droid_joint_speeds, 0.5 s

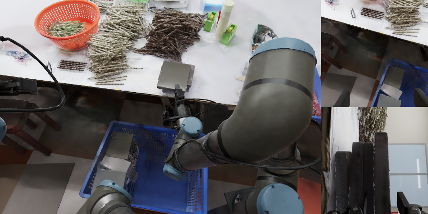R joints -35 -116 -134 -110 -31 90, 560 -136 76, 100 -5 2, -2 0 100, 45. L joints -46 -53 -110 -84 72 40, 377 365 423, 50 1 -87, 0 -100 -2, 88. Camera 11 48 844, 52 -10 -85, -18 -98 0

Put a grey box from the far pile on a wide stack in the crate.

[0.00, 0.02, 0.00, -0.02, -0.01, 0.00, 1.00, 0.00, 0.00, 0.00, 0.00, 0.00, 0.00, 0.00]
